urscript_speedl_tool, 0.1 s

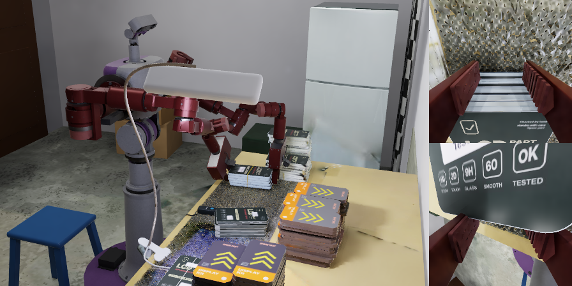R 59 827 1882, 33 82 46, -23 55 -81, 44. L 252 823 1833, -3 100 2, -27 1 -96, 45. Camera 865, 0 34 94, 100 0 0

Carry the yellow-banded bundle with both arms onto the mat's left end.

speedl(in_tool([-0.003, 0.002, 0.012, 0.00, 0.00, 0.00]), a=5) # right
rq_move(133) # right
speedl(in_tool([0.004, 0.003, 0.009, 0.00, 0.00, 0.00]), a=5) # left
rq_move(133) # left
